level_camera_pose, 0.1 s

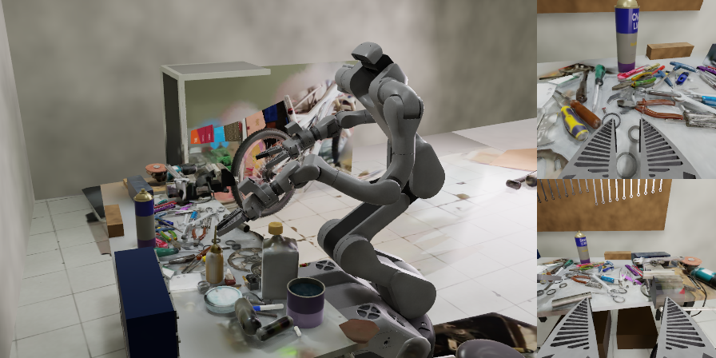R -24 675 2065, -87 38 -30, -33 0 94, 119. L -173 799 1660, -80 59 -13, -16 0 99, 39. Camera 855, 0 34 94, 100 0 0
R494669766413538470467500594119 L457700665420559487484500599039

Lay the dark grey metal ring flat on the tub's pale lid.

L455700666420559489486500599039
